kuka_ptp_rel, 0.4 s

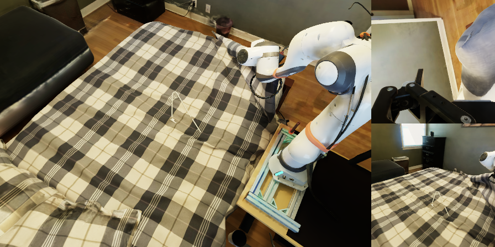R joints -20 3 -15 -134 -78 120 41, 336 -456 399, -32 -82 -48, 20 44 -88, 88. Camera 228 586 1203, 29 -41 -86, -81 -58 0

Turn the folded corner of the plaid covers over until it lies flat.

PTP_REL {A1 -2.89, A2 5.39, A3 -2.01, A4 5.60, A5 1.20, A6 2.20, A7 -1.59}
GRIP(87.9)
